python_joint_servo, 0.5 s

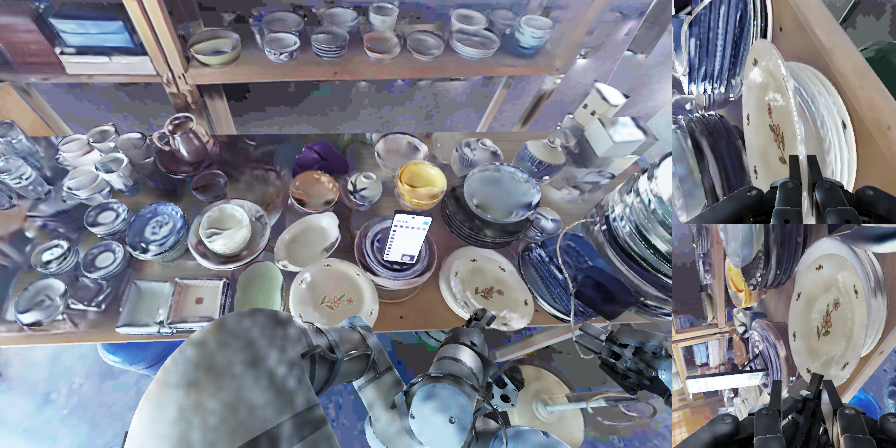R joints -156 -72 -143 -76 151 -20, 186 -470 186, 72 53 -46, -42 -20 -89, 28. L joints -153 -127 -119 30 105 78, 253 -334 82, 59 -58 -56, -41 38 -83, 7. Camera 75 -7 751, 53 -5 -85, -4 -100 3
right.servo_j([-2.719, -1.259, -2.500, -1.332, 2.632, -0.352])
right.gripper.move(0.028)
left.servo_j([-2.673, -2.208, -2.079, 0.528, 1.841, 1.356])
left.gripper.move(0.007)

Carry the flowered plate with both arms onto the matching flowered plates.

left.servo_j([-2.686, -2.075, -2.142, 0.574, 1.817, 1.348])
left.gripper.move(0.000)
